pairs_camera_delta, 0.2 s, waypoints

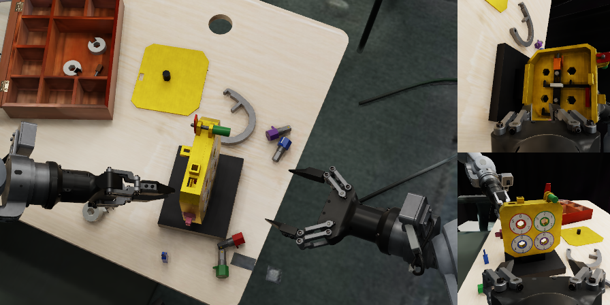R 81 68 946, -84 -24 49, 44 -83 35, 90. L -103 65 966, 88 10 46, 46 -34 -82, 28. Camera 1015, 0 -39 -92

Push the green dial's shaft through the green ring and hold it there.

L: position x=-4 y=+13 z=-6 rotation rx=+0.2 ry=-4.3 rz=+1.3 grip=+1
